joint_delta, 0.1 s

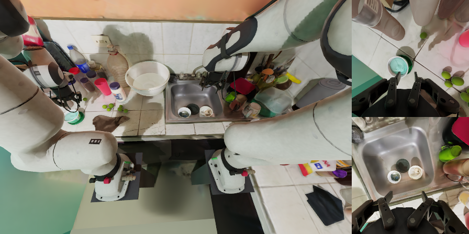R joints -13 -11 19 -149 6 138 17, 424 -261 342, -1 0 -100, -28 -96 0, 88. L joints 3 11 34 -140 10 148 -7, 371 630 276, -10 16 -98, 57 -80 -19, 46. Camera -110 6 882, 53 -5 -85, -5 -100 3

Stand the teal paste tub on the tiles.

R500499500499500501500501 L509520493514480499518501
